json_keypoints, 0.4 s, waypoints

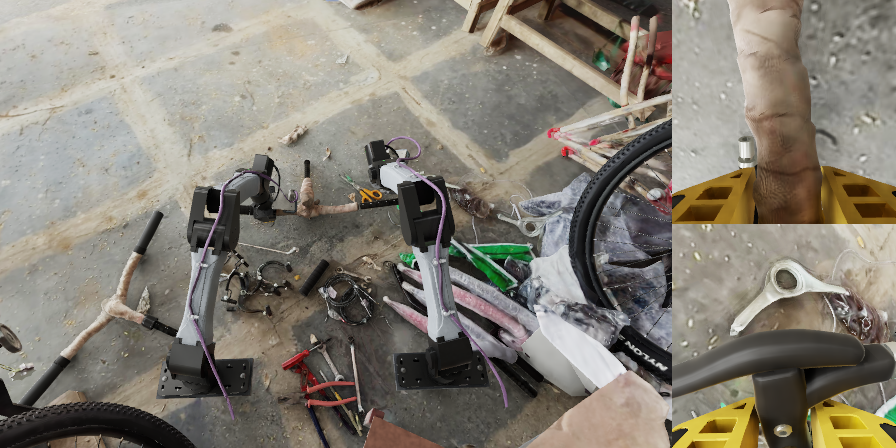R 550 -264 145, 39 -56 -74, -31 -83 47, 22. L 523 170 53, 18 -6 -98, -98 -2 -18, 29. Camera -130 -30 1123, 49 -1 -87, -3 -100 -1
{"right": {"points": [503.4, -197.0, 233.6, 556.0, -246.5, 135.6, 543.1, -281.2, 155.1]}, "left": {"points": [501.9, 177.1, 170.6, 498.8, 169.6, 48.4, 547.2, 170.4, 57.0]}}

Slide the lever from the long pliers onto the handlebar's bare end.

{"right": {"points": [511.9, -201.2, 221.8, 562.6, -259.0, 129.1, 556.6, -275.7, 138.3]}, "left": {"points": [501.8, 176.9, 170.5, 513.2, 169.9, 50.8, 532.8, 170.2, 54.3]}}
